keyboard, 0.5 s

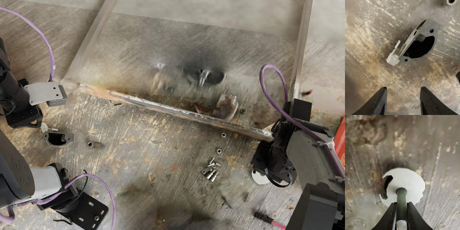R 238 751 190, 1 100 0, 87 -1 -49, 9. L -337 669 299, 0 100 -2, 46 -2 -89, 32. Camera 796, 0 91 42, 100 0 0

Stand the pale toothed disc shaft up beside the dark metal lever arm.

R> a18 r40 w8 x9
